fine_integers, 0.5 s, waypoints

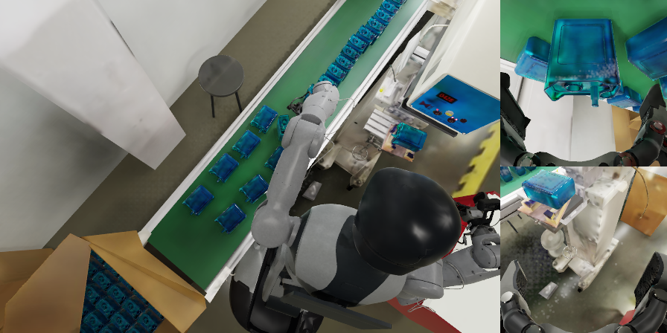R 360 -452 239, 89 36 -28, 38 -93 1, 121. L 490 262 128, -13 32 -94, -91 -42 -1, 120. Camera -46 295 1290, 23 8 -97, 31 -95 0
35960,-45172,23922,-23037,-4572,-17340,12060,49014,26167,12816,-24486,15672,4280,12022

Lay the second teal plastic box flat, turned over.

35960,-45172,23922,-23037,-4572,-17340,12060,48544,27600,8645,-22686,14532,7586,12042
